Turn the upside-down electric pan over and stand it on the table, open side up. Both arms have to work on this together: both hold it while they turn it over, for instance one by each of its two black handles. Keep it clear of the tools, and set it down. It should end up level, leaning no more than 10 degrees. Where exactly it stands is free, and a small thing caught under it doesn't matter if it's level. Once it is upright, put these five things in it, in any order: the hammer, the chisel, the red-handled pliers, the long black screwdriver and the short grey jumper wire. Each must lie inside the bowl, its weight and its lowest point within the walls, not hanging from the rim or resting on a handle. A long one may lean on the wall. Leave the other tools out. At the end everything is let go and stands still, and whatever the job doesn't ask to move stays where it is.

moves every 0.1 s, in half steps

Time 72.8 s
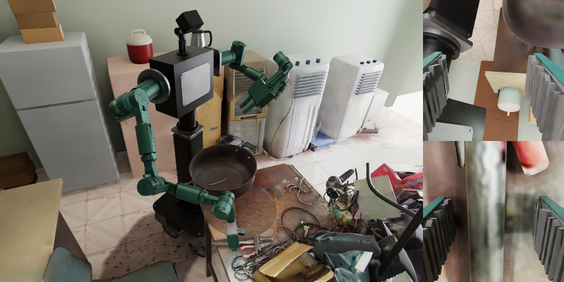C534 R522752421513599501502501400045e444671433 L538653554431572496519512403045e601640611 E500552

R500502500500502500492
R500502500500502500492
R500502500500500500484
R500500500500500500484
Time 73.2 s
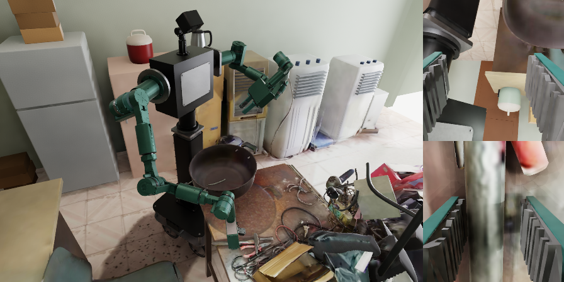C534 R522752421513599501502500400028e444671433 L538653554431572496519512403045e601640611 E500552

R500500500500500500484
R501500502500500500484
R500502500500500500487
R500502500500500500492
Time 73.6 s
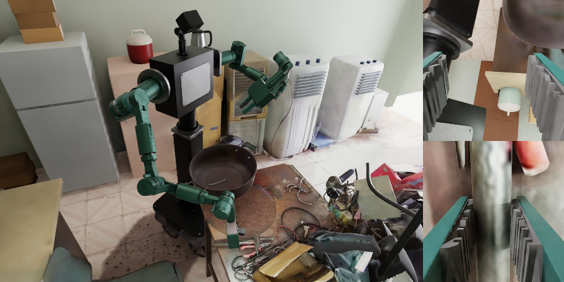C534 R522752421513599501502500400020e444671433 L538653554431572496519512403045e601640611 E500552

R500500500500500500492
R502488499500500500492
R500478500
R498474501
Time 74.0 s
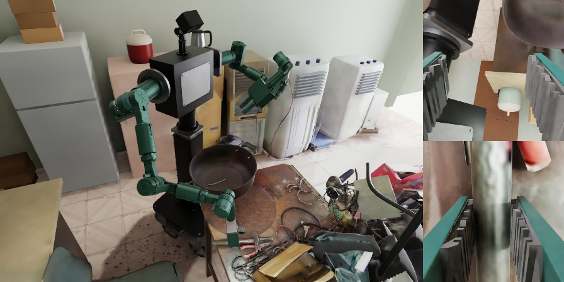C534 R521750422512599501502501400020e444671432 L538653554431572496519512403045e601640611 E500552

R502472499
R502482499
R500494500
hold
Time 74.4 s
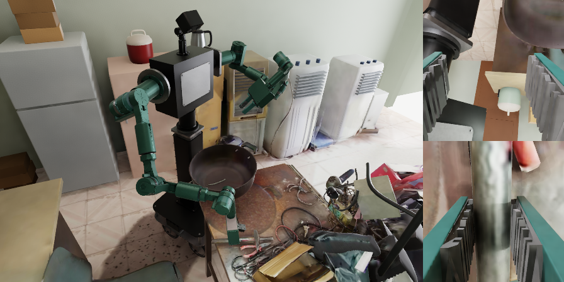C534 R522746422512599501503501400020e443670431 L538653554431572496519512403045e601640611 E500552

hold
hold
R509488509500498497490e503498500
R532456534503492493490e510492497
R555416569506482488490e524480495
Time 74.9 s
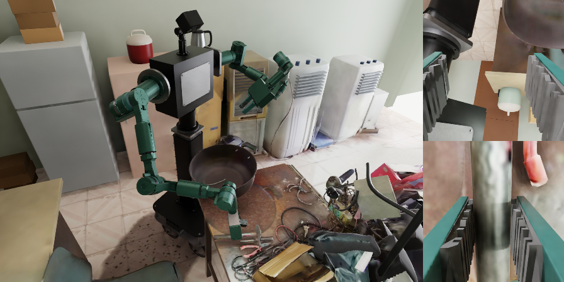C534 R526740427516599503507502400020e445668430 L538653554431572496519512403045e601640611 E500552

R565380601507474483490e530472491
R554356626506466481490e536464489
R530346641503460483490e539458489
R500348643501456487490e543454491
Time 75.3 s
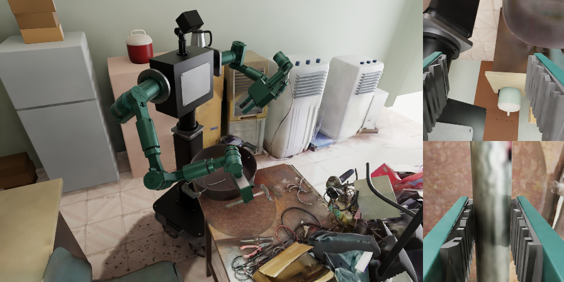C534 R535709455526596512533503406020e452660428 L538653554431572496519512403045e601640611 E500552

R469360635496452488490e540452491
R444384614491452491490e535452490
R431412589488456494490e530454491
R429436566486464495490e523460494
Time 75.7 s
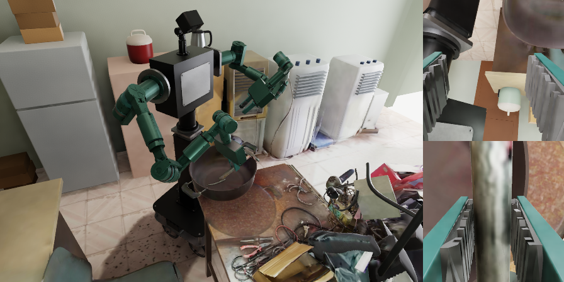C534 R522686477526595515563495422020e459651426 L538653554431572496519512403045e601640611 E500552

R443456541488474497490e519468496
R465478520492484499490e510482497
R487492507497494500490e504494499
hold
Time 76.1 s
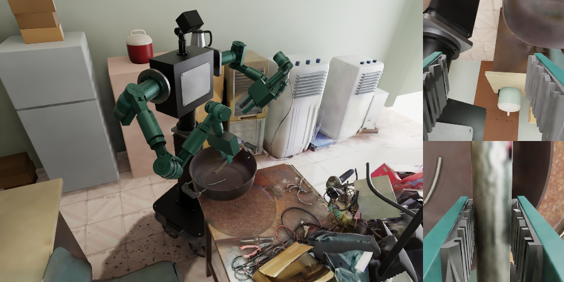C534 R516681481526596513570491429020e462647426 L538653554431572496519512403045e601640611 E500552

hold
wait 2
R504512505501502502490e501510504
R509546516504512505490e502532520
R513586532505522511490e500560542
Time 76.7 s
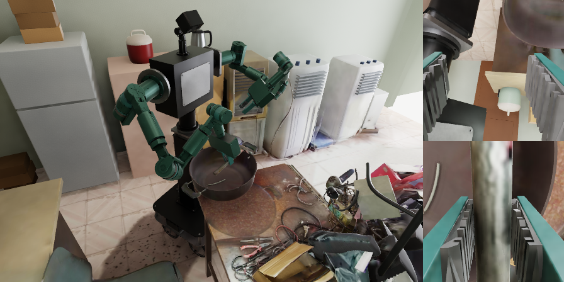C534 R518687484525596513565494425020e462652430 L538653554431572496519512403045e601640611 E500552

R512620548506528515490e500582562
R500644559503530518490e490594576
R485652568500530517490e480596586
R474646570499528516490e473590589
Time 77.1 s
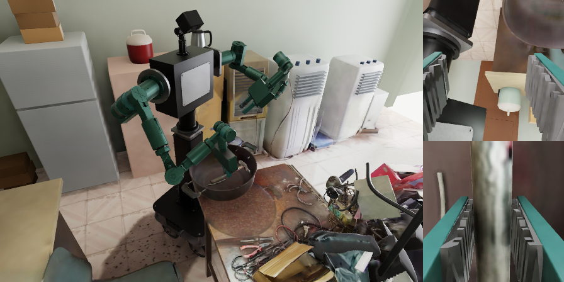C534 R518714494516598510549501413020e460668443 L538653554431572496519512403045e601640611 E500552

R465628567498522514490e470576581
R466596556497516510490e473556566
R477556534497510507490e482532540
R491520514e494512516
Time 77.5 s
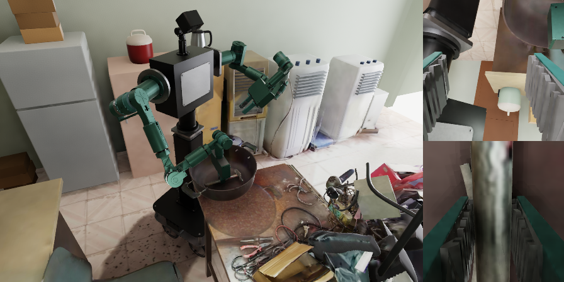C534 R511735505509599506537503407020e455681456 L538653554431572496519512403045e601640611 E500552

R498504504
hold
hold
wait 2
R500500500500500500516
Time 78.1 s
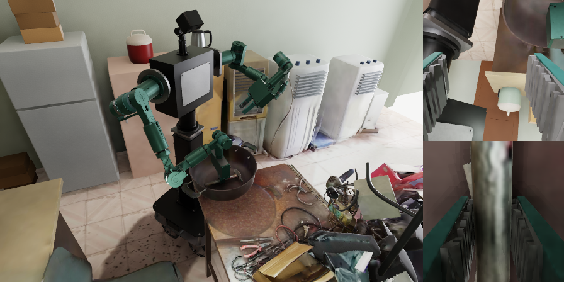C534 R511735506509599506537503407023e455681457 L538653554431572496519512403045e601640611 E500552

R500500500500500500516
R500500500500500500510
hold
hold
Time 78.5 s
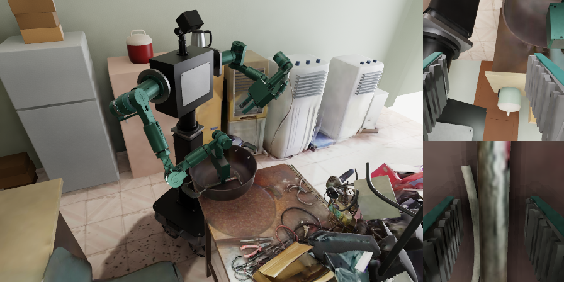C534 R511735506509599506537503407035e455681457 L538653554431572496519512403045e601640611 E500552

hold
R500490500
R499478498
R499472498
R499472498
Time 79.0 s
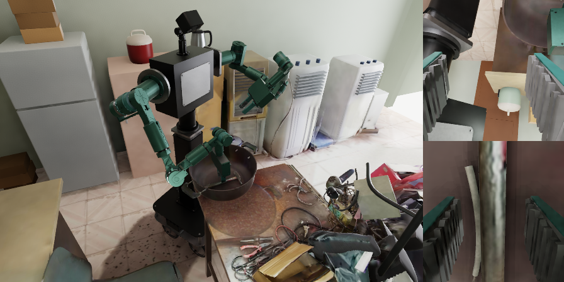C534 R511731505509599506537502407035e456680457 L538653554431572496519512403045e601640611 E500552

R500484500
R500496500
hold
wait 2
R514490485503504500500e506492491
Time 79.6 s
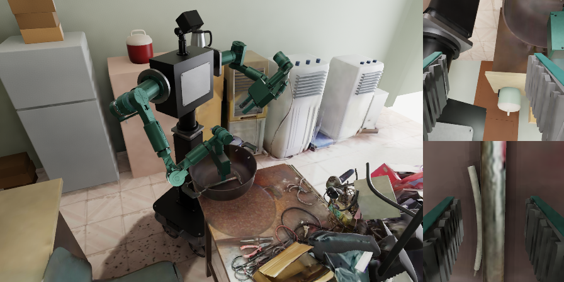C534 R511728505510599507536503407035e458678455 L538653554431572496519512403045e601640611 E500552

R547462449508514504500e525468470
R586420411516526506500e544438448
R609374392527532500500e552416435
R611342398534530493500e547408435
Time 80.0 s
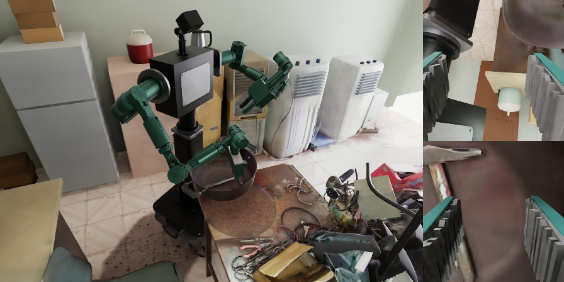C534 R530708487511597521517519403035e466666446 L537653554431572496519512403045e601640611 E500552

R592340419535524490500e535416445
R554390451523514491500e520444466
R520454480509504496500e507478485
R504492495
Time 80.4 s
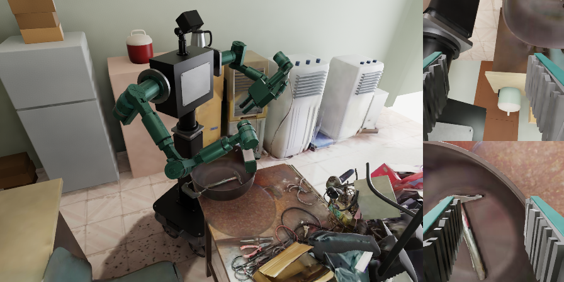C534 R541688478518593533510532406035e470655439 L537653554431572496519512403045e601640611 E500552

hold
hold
hold
R506508495e497504500
R522528479498504497500e496506501
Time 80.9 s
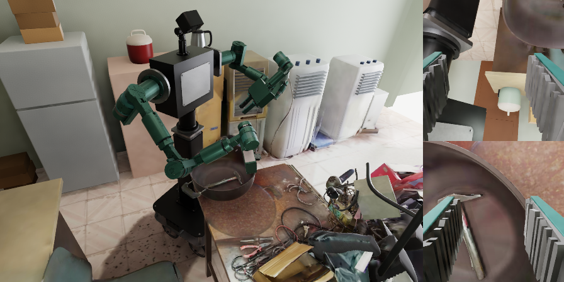C534 R542690477518593533510532406035e470655439 L538653554431572496519512403045e601640611 E500552

R540554456496506495500e492510499
R548582433493506497500e492510499
R547606412488508497500e492510499
R536624393483506497500e489514498
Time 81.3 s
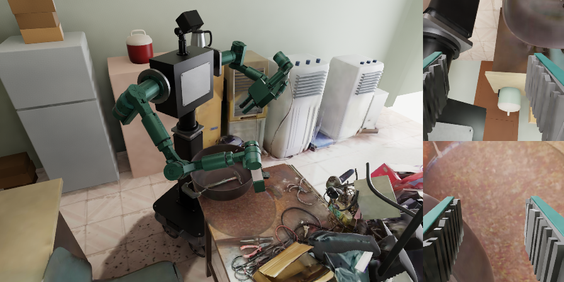C534 R552709461523594526507525403035e468657439 L537653554431572496519512403045e601640611 E500552

R517636380478504501500e490512500
R493640374475500503500e490512500
R476628382475496506500e490512500
R465610397476496508500e493510500
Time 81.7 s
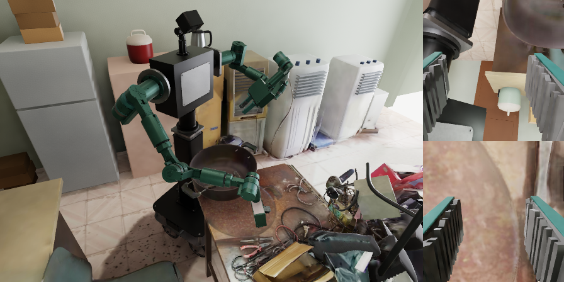C534 R550737435520598508508507401035e466659439 L537653554431572496519512403045e601640611 E500552

R467582423482496506500e493508500
R475548454489498505500e494504499
R490516483e499502498
R498504497
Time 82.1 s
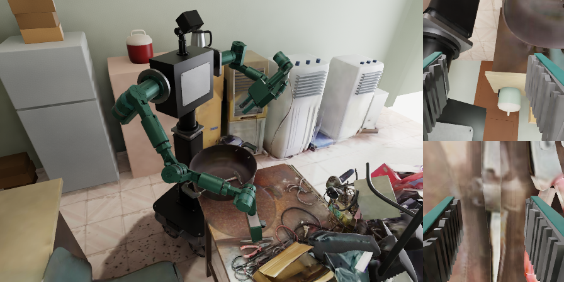C534 R545747426516599502509500400035e465660439 L537653554431572496519512403045e601640611 E500552

hold
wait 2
R501506502500500500494
R503510500500500500494
R503510500
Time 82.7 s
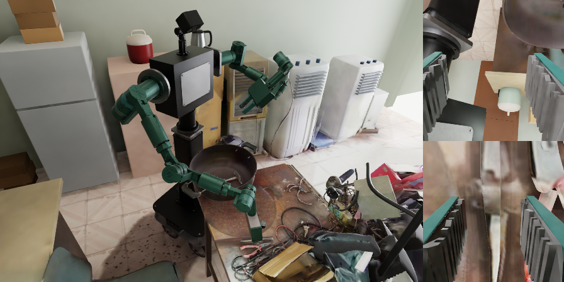C534 R545748426516599502509500400031e466660439 L537653554431572496519512403045e601640611 E500552

R500510500
R500508500
R503508500
R503510500
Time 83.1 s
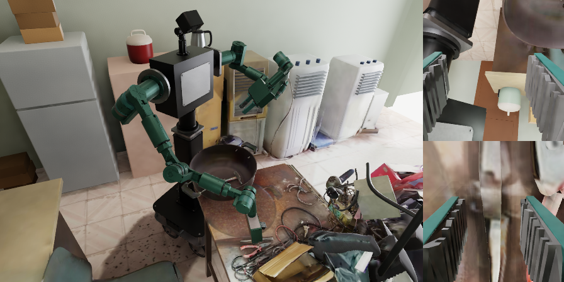C534 R545750426516599502509500400030e466660440 L537653554431572496519512403045e601640611 E500552

R503508500
R501508502
R501508502
R500510500
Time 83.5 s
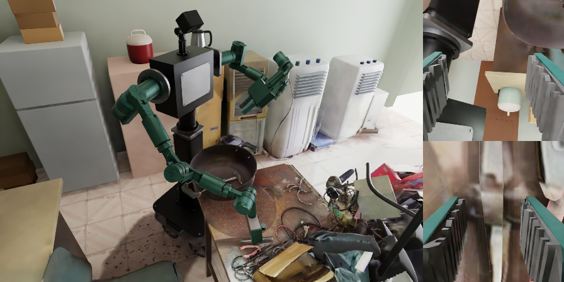C534 R545751427516599502509500400030e467660441 L537653554431572496519512403045e601640611 E500552

R502510499
R502506499
hold
hold
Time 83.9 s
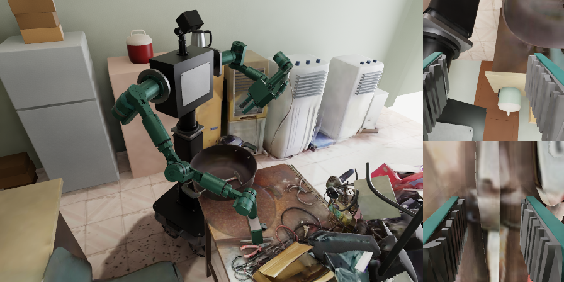C534 R546752426517599502509500400030e468660441 L537653554431572496519512403045e601640610 E500552

hold
hold
R501502502500500500492
R500502500500500500492
R502500499500500500484
